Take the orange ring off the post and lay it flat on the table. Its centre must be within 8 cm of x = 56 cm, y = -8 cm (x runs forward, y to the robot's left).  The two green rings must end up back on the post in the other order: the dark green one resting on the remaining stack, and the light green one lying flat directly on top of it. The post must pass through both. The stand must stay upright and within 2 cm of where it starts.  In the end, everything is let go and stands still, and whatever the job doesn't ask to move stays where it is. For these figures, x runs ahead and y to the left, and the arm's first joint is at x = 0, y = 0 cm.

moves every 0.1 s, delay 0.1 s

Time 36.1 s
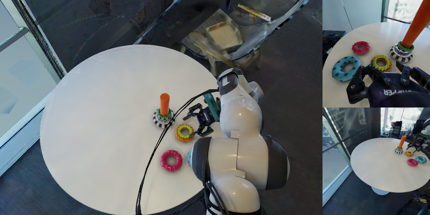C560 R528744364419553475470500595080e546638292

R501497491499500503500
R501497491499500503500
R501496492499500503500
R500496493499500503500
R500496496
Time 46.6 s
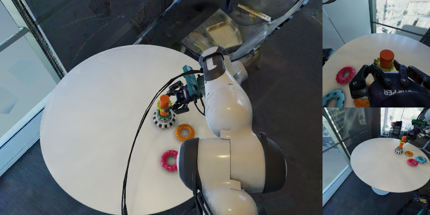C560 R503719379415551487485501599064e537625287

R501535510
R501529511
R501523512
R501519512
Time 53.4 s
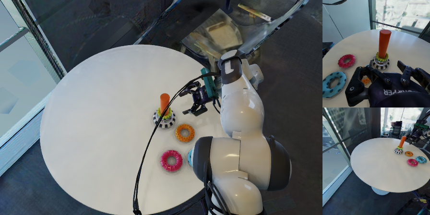C560 R521726384414550488486500599088e547637291

hold
hold
hold
hold
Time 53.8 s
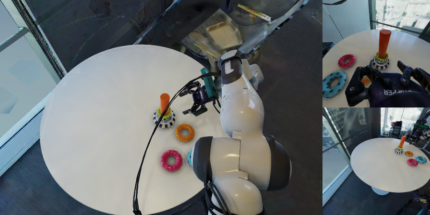C560 R521726384414550488486500599088e547637291

hold
hold
hold
hold
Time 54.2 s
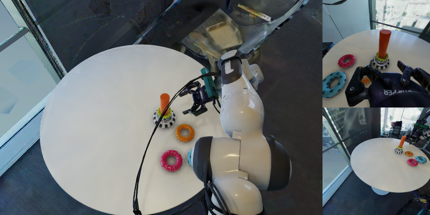C560 R521726384414550488486500599088e547637291

done
